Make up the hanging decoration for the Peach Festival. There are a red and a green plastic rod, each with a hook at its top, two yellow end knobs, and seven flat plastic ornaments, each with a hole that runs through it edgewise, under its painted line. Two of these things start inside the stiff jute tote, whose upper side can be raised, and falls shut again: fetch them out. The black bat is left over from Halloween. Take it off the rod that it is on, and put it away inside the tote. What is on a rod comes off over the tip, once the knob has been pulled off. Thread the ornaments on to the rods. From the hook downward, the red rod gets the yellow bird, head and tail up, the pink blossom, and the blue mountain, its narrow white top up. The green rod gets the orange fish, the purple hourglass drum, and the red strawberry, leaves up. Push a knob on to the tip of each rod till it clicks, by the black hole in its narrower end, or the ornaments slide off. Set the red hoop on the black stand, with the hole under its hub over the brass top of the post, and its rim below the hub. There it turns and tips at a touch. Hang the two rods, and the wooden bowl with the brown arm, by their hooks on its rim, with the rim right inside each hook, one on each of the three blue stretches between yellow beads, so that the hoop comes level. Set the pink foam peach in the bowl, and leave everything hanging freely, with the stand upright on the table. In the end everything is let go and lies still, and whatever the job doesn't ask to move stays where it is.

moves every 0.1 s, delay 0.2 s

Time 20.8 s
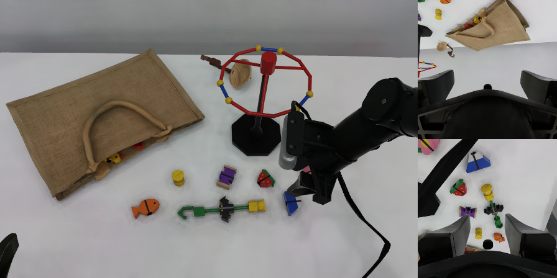C556 R535643320461592499481491402045 L429602285510552585401498514099

R482526500501490498500
R483519503502491499500
R483515504503492499500
R483514504503493499500
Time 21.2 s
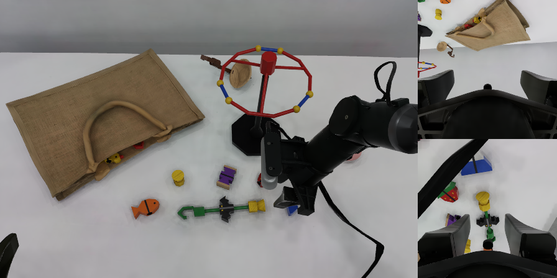C556 R530654320465593495493492401045 L429602285510552585401498514099

R485513503503494500500
R487511503503494500500
R488510503502494500500
R488509503502495500500
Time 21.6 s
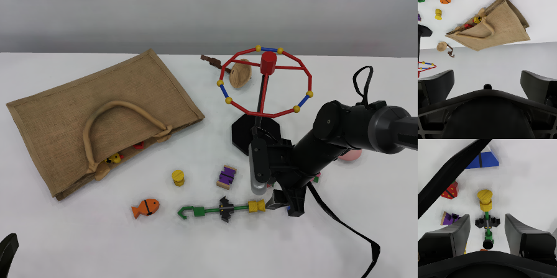C556 R527657320466594495500495400045 L429602285510552585401498514099

R489509503502496500500
R489509502502496499500
R491507502501497500500
R493505501
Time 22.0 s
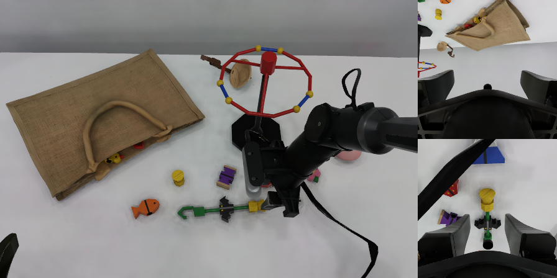C556 R524659321467594495504496400045 L429602285510552585401498514099

R496504501
R496504500
R496504500
R496504500
R496503500
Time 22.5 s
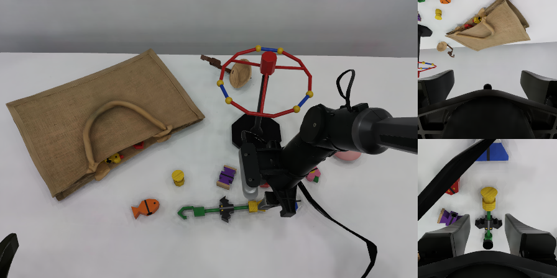C556 R523660321467594495506497400045 L429602285510552585401498514099

R497502500
hold
hold
hold
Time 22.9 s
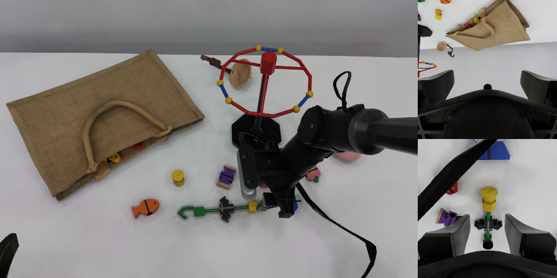C556 R523661321467594495507497400045 L429602285510552585401498514099

hold
R500503500
R499506500
R499508500
R499509500
R500509499
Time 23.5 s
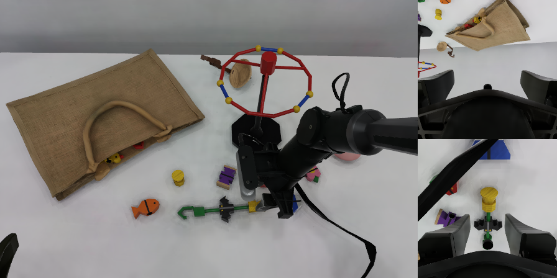C556 R522662321467594495507497400045 L429602285510552585401498514099

R500509499
R500509498
R500510497
R501509497
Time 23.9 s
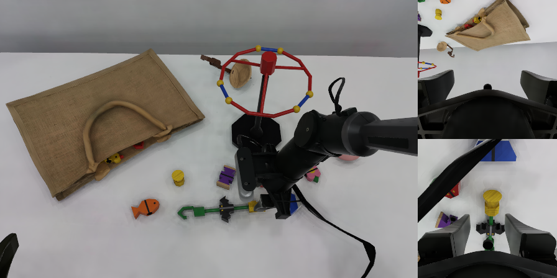C556 R522665322467594496507498400045 L429602285510552585401498514099

R501510497
R501510496
R501511496
R501511496
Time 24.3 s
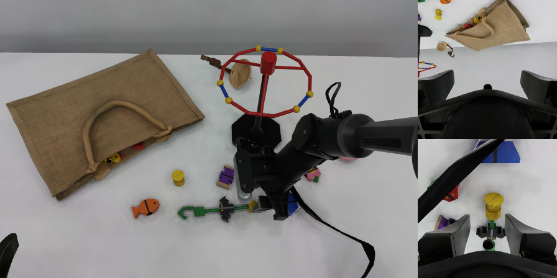C556 R521667323467594496507498400045 L429602285510552585401498514099

R502511495
R502511495
R502509495
R502509494
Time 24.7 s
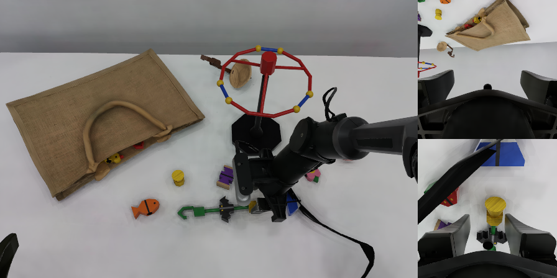C556 R521670323467594497507499400045 L429602285510552585401498514099

R502510494
R502511494
R502512494
R503509494
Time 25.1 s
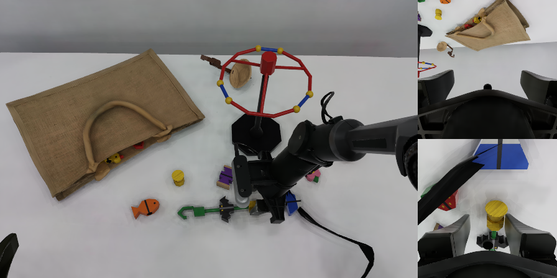C556 R521672323466594497507499400045 L429602285510552585401498514099

R503508494
R503507494
R503508494
R503508494
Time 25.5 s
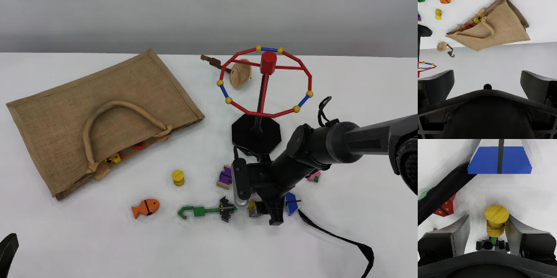C556 R520675323466594497507499400045 L429602285510552585401498514099

R500500500500500500500
R500500500
hold
hold
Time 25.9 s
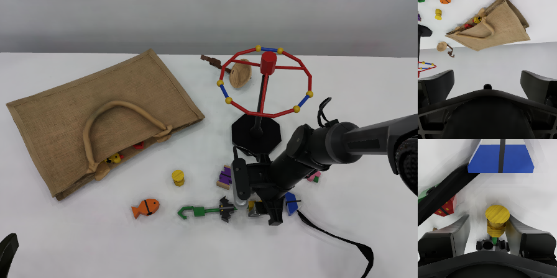C556 R520675323466594497507499400045 L429602285510552585401498514099

R503501497
R504500494499500498500
R506500491498500498500
R506500491497500498500
R506500491498499498500
R505500492
R504500492
R504500492
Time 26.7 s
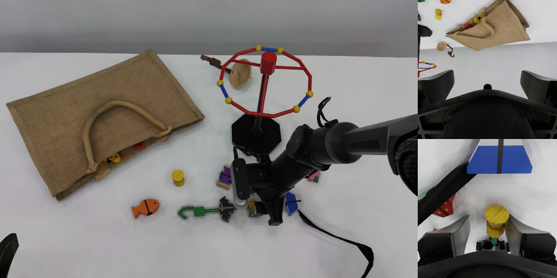C556 R520675323466594497506499400045 L429602285510552585401498514099

R504500493
R503500494
R502500496
R501500497
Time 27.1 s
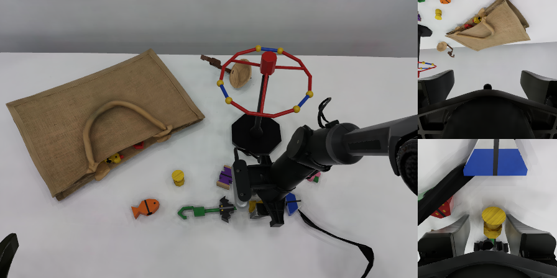C556 R521675322467594496507498400045 L429602285510552585401498514099

hold
hold
hold
R500499500500500500460
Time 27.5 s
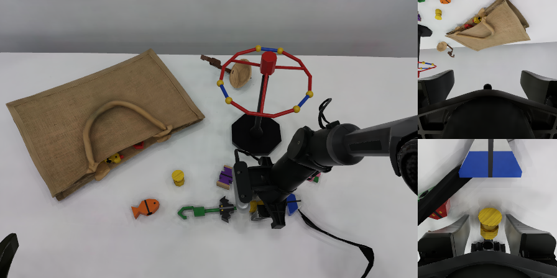C556 R521675321468595495507497400045 L429602285510552585401498514099

R500499501500500500460
R500500501500501500470
R499499501500501500479
R499499501500500500479
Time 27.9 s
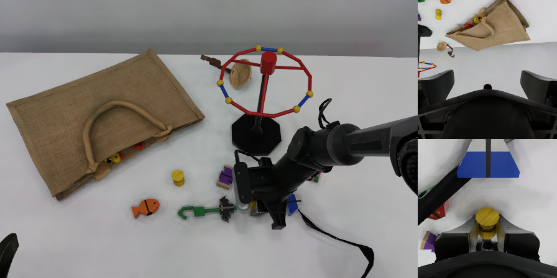C556 R521675321468595495507497400021 L429602285510552585401498514099

R499500501500500500479
hold
hold
hold
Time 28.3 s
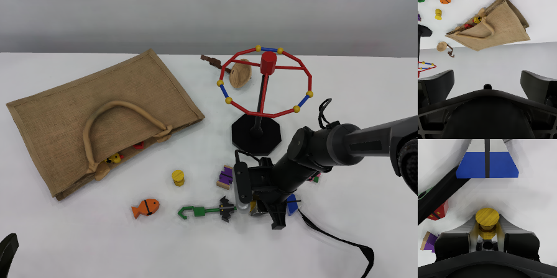C556 R522675321468595495507497400021 L429602285510552585401498514099

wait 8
R500486501 L499503502497495494460
R499472501501500501490 L497505503493491489460
R498463500503500499490 L498506504491487484460
R497461500506499498490 L499506504491486482479
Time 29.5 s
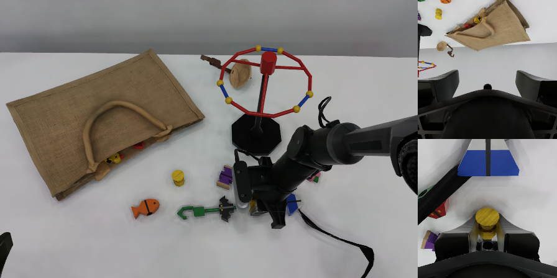C556 R521674321468595494507496400021 L429602285510552585401498513085

R496469495511498494490 L500504503491486481492
R495476490514496491490 L503504503491487480500
R495482488518495490490 L505505503491487479500
R496484490520495491490 L507506502491487479500
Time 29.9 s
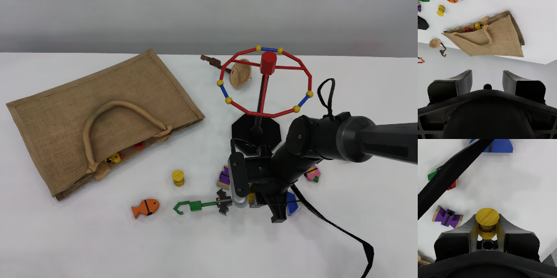C556 R520662320472596500510503401021 L428604287508559580402519496045

R494484496522494496490 L508507502490487479500
R490483500522493501490 L509507503490488480500
R482483501521491506490 L509507503489488480500
R476482501519489510490 L509508503489488480500
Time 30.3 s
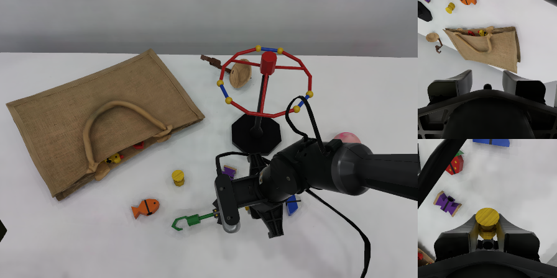C556 R518657316482597518519521404021 L430606288510565575410538479045

R473481503518488513490 L509508503489487480500
R472481504517487514490 L510509502488487481500
R474479507518487513490 L511509502488487482500
R475478509518487513490 L511509502488486482500
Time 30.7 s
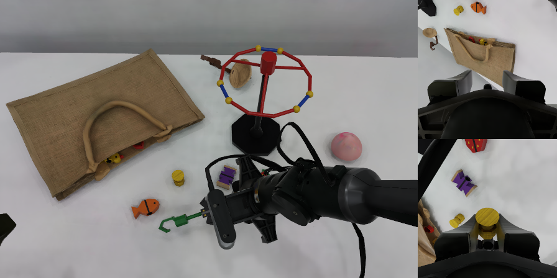C556 R512653316473591532527539412021 L432608289513571569422550463045

R479477512519488513490 L511509502488486482500
R481476514519489513490 L511509502488486482500
R483475515520489513490 L511510502487486483500
R485474519520490513490 L511510501487486483500
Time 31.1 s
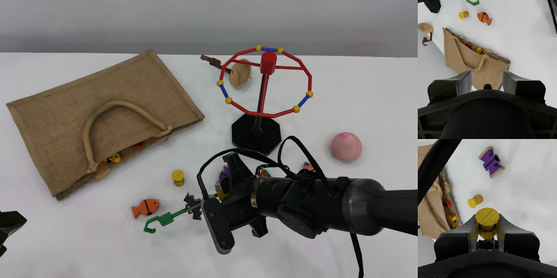C556 R504647319458580543533558425021 L434611290517577562439557445045

R486476519519489514490 L511510502487485484500
R486479517517488514490 L509510503487484485500
R489482516515487515490 L508510505487483486500
R492484516513486516490 L509510505488484486500
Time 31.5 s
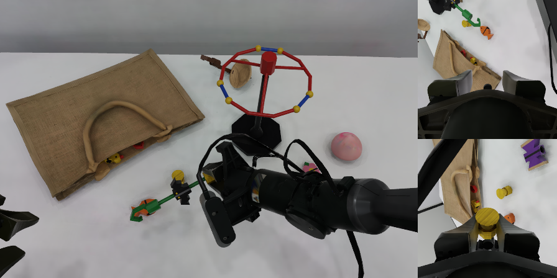C556 R498640324442564551533575443021 L438614290524581553459558429045

R498485517512486518490 L511509505487485485500
R502485519512486518490 L513509505487486485500
R502487513508491514490 L516509505486486484500
R500488507505495509490 L517508505487486484500
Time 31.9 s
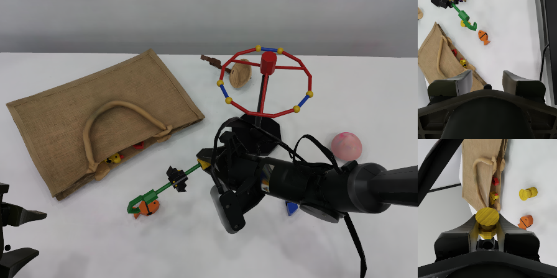C556 R496636329427546550529587460021 L440617291527585546481551416045

R499491502502498506490 L517507506486485484500
R499492502501500504490 L518507507486486483500
R500493503501500504490 L519507508486485483500
R500494503501500504490 L519505510486485484500
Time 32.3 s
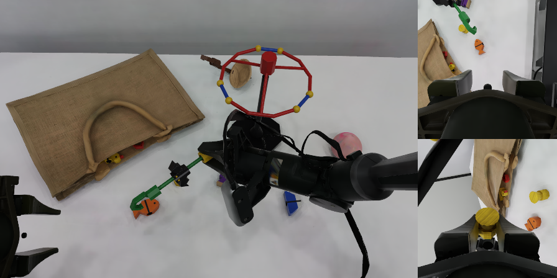C556 R496634332419536546523592468021 L445620293535587535504536407045

R500495503500500503490 L519505511486485484500
R500497501 L519505512486485485500
L521504514486485485500
L521503516486485485500
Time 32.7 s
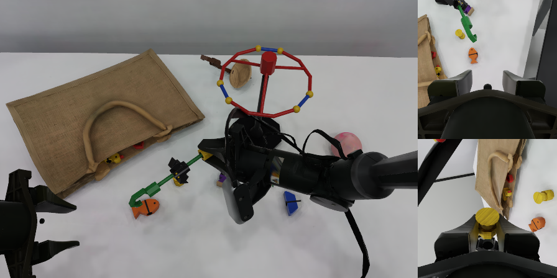C556 R496633333418534546521593469021 L450623296544585528524518405045

L523503518486485484500
L524503520486485484500
L526504522486485485500
L525504522487486487500
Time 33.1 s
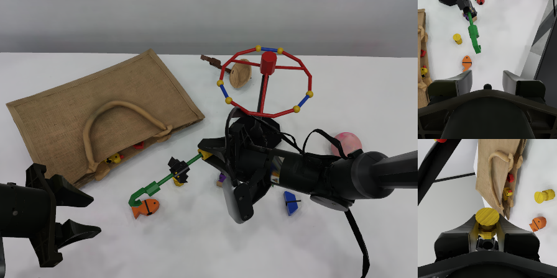C556 R496633333418534546520593469021 L455625300552583522539501408045

L521504518490489490500
L518503516492491492500
L516503513494493494500
L514503511494494495500
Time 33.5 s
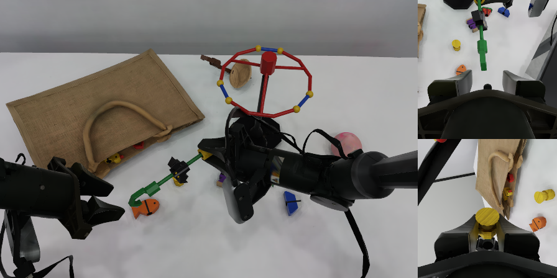C556 R496633333418534546520593469021 L462628306559578519551482416045

L512502509495495495500
L510501508496496496500
L510501507496496496500
L510501507496496496500
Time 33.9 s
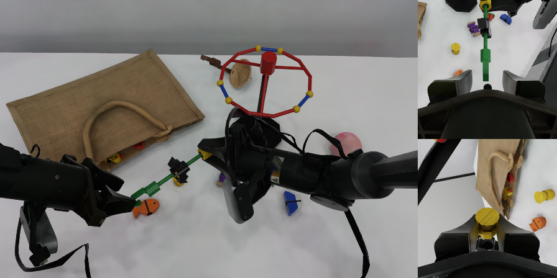C556 R496633333418534546520593469021 L466629310562577518556474421045

L510502507496496496500
L508501505497497497500
L506500503498498498500
L505499502
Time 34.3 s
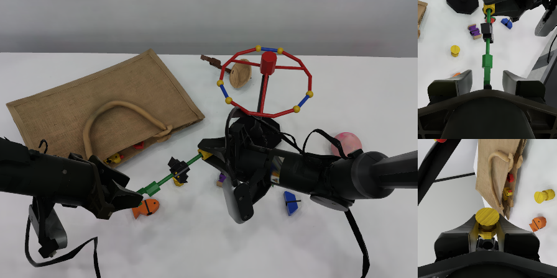C556 R496633333418534546520593469021 L468630312563576518558470424045

L504499501
L504499501
L503499500
L503499500
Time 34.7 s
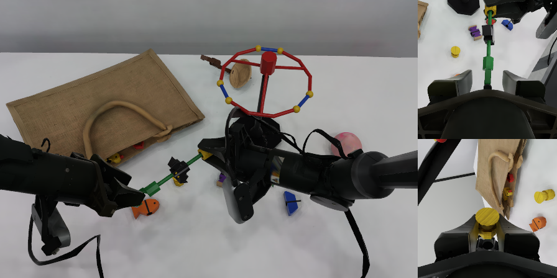C556 R496633333418534546520593469021 L468630313563576519558470425045

L502499500
hold
hold
hold
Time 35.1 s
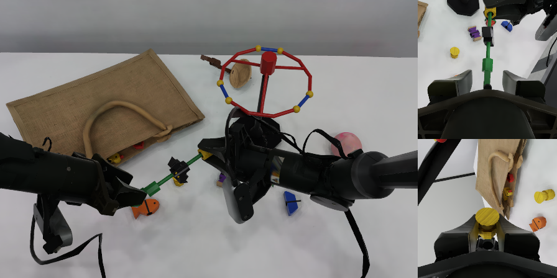C556 R496633333418534546520593469021 L469630313563575518559469425045

hold
L504501501501502504500
L507502504502504509500
L509506506503504510500
L507510507503502509500
L504511506502501506500
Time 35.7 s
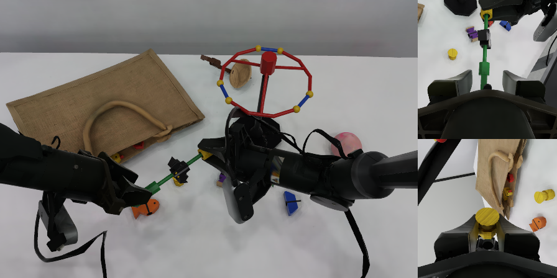C556 R496633333418534546520593469021 L472630313561577517558471424045

L503510505502500504500
L502509505502500503500
L502508504
L502508504
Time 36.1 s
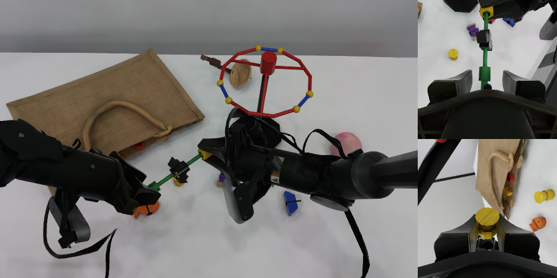C556 R496633333418534546520593469021 L474633314557580517558475423045

L503508503
L503507503
L501505502
L499504501
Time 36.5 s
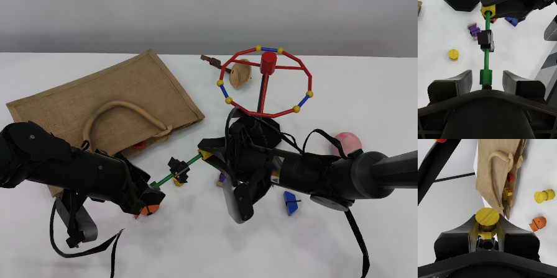C556 R496633333418534546520593469021 L476635315556581517559476423045

L498502500
L498502500
L498502500
L498502500
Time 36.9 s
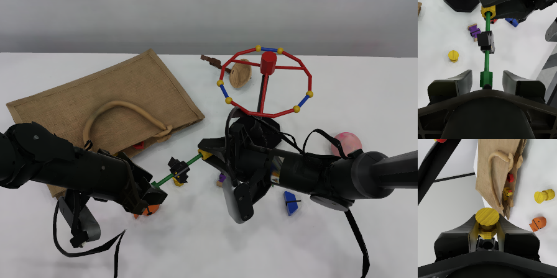C556 R496633333418534546520593469021 L476636316556581518559476423045

L498502499
L498502499
hold
hold
L500500500500500500460
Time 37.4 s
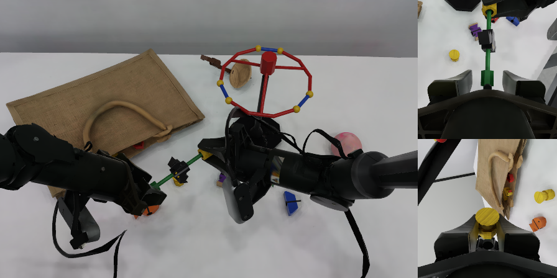C556 R496633333418534546520593469021 L476636315556581518559477423045

L500499501500500500460
L500499500500500500470
L500499500500500500483
L500499500500500500483
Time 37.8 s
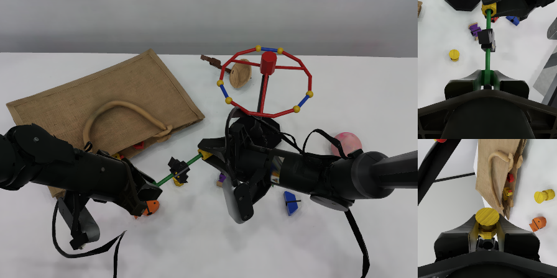C556 R496633333418534546520593469021 L476636315556581518559477422017

L500500500500500500483
R500500501503504496490
R500500502507507493490
R503500505506507493490
R505499507504505495490
R505499507502503497490
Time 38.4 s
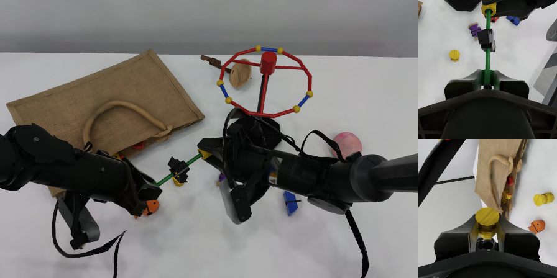C556 R496633333420535549522593470021 L476636315556581518559477422017

R506498509502503498490
R508497511502504498490
R508496512501504498490
R509496514501504498490
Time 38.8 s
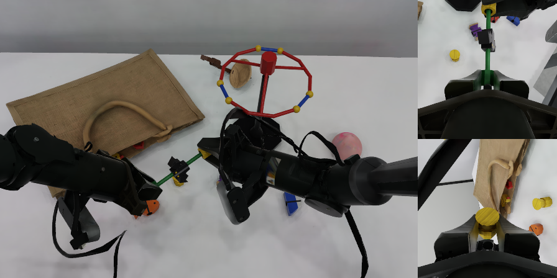C556 R496633333422536551525593473021 L476636316556581518559477422017

R511495516501504499490
R510494516501504499490
R507494513502503500490
R504494510
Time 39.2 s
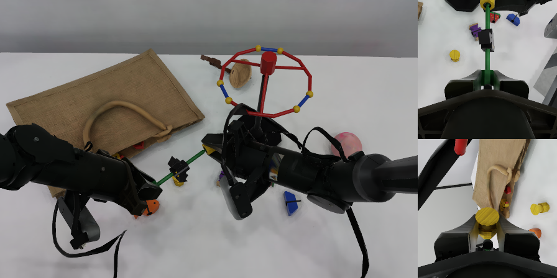C556 R499632336424537554526593472021 L476636316556581518559477422017

R504494508
R504494508502501499490
R504494508
R503494508
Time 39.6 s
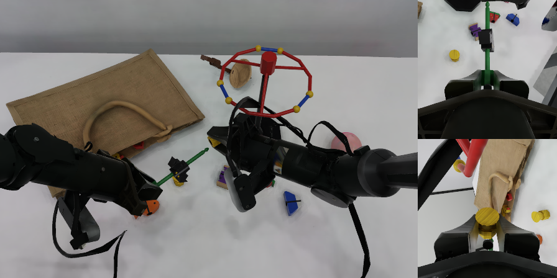C556 R500632339426537556525593472021 L476636315556581518559477422017

R504495508
R504495508501501499490
R504495508
R505495508
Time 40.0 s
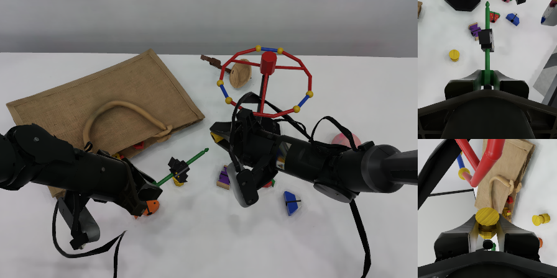C556 R502631341426537556526593473021 L476636315556581518559477422017

R506496508
R505496507
R503497505
R501497504
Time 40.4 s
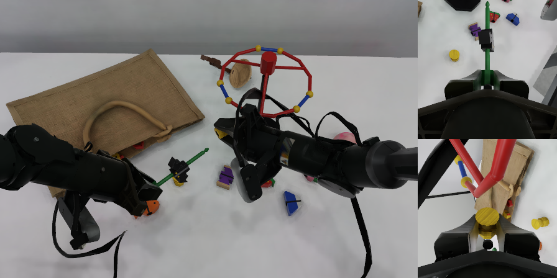C556 R504630342427538557526593472021 L476636315556581518559477422017

R500497503
R499497503
R499497503
R499497502
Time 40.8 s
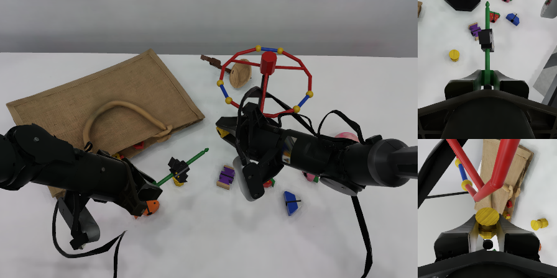C556 R504630343427538557526592473021 L476636315556581518559477422017

R500498502
hold
hold
hold
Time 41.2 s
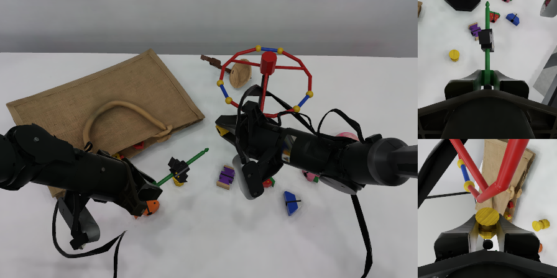C556 R504630343427537557526593473021 L476636315556581518559477422017

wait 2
R505510490494500500490
R511520479488499499490
R513524475486499498490
R515530470484499497490
